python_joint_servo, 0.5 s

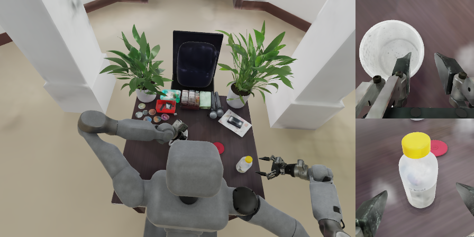R joints -147 27 100 95 51 14 -79, 262 -413 138, 28 77 -57, 94 -34 0, 88. L joints -50 -49 93 -124 -122 23 -36, 432 27 103, 41 -35 -84, -65 -76 0, 31. Camera -155 40 1245, 53 3 -85, 8 -100 1
right.servo_j([-2.565, 0.470, 1.748, 1.663, 0.898, 0.243, -1.379])
right.gripper.move(0.088)
left.servo_j([-0.866, -0.856, 1.629, -2.168, -2.133, 0.394, -0.628])
left.gripper.move(0.031)

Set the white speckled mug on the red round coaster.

left.servo_j([-0.775, -0.932, 1.647, -2.078, -2.082, 0.344, -0.613])
left.gripper.move(0.026)
